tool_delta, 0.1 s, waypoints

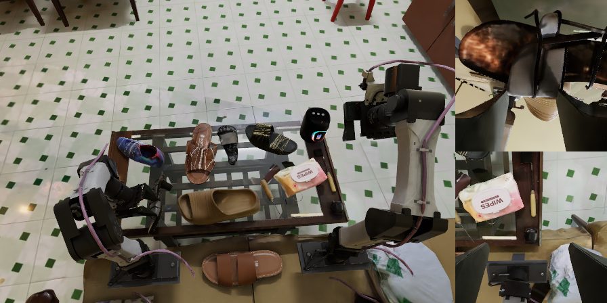R 376 656 429, -2 89 46, 100 -1 6, 87. L -255 887 295, 43 89 -15, -1 17 99, 52. Camera 964, 0 87 50, 100 1 0

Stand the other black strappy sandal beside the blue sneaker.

R500500500500500500499 L486498461500500500460
